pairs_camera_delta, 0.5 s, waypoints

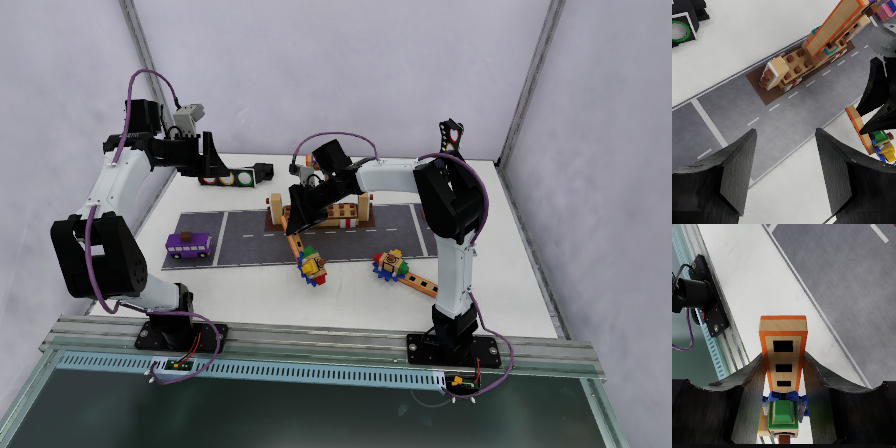R -108 11 984, -81 41 42, 44 -5 90, 31. L -282 -130 947, 59 -12 80, 81 15 -57, 53. Camera 819, -1 -73 -69

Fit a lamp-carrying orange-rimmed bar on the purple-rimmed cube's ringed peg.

R: position x=-2 y=-55 z=-29 rotation rx=-1.5 ry=-7.7 rz=+16.6 grip=-31 | L: position x=+69 y=+20 z=-21 rotation rx=-8.2 ry=+17.6 rz=-2.9 grip=+1
